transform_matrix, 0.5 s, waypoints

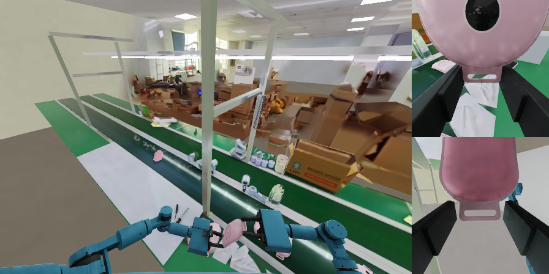R 375 -170 339, 13 99 -5, -99 12 -5, 52. L 394 -87 171, -12 -97 -21, -99 13 -5, 38. Base. Camera 53 -4 949, 87 0 -50, 0 -100 1
right matrix: 0.042 -0.991 0.126 0.375 -0.051 0.124 0.991 -0.170 -0.998 -0.049 -0.045 0.339; gripper: 0.052
left matrix: -0.077 -0.990 -0.115 0.394 -0.206 0.129 -0.970 -0.087 0.975 -0.051 -0.214 0.171; gripper: 0.038
base: 0.000 0.000 0.000

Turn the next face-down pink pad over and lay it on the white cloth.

right matrix: 0.034 -0.992 0.124 0.373 -0.041 0.122 0.992 -0.181 -0.999 -0.039 -0.036 0.351; gripper: 0.053
left gripper: 0.000
